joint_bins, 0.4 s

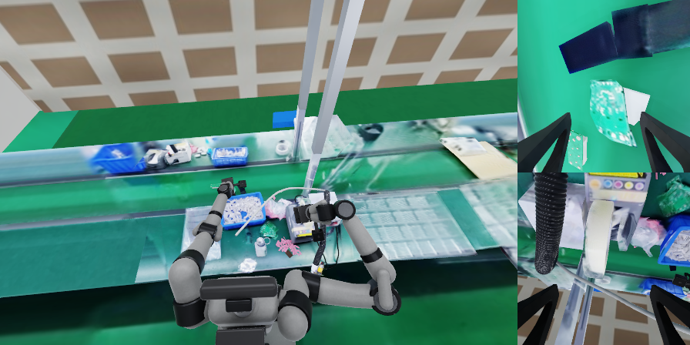R joints 44 95 99 -129 8 -73 -85, 340 -270 312, 51 -7 -86, -9 99 -13, 89. L joints -40 -8 -9 -40 -70 16 -51, 676 120 31, 43 -2 -90, -89 -13 -43, 69. Camera -117 -59 1160, 63 0 -78, -4 -100 -3

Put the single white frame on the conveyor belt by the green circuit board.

128 128 128 128 128 128 128 253 128 128 132 128 125 126 128 197
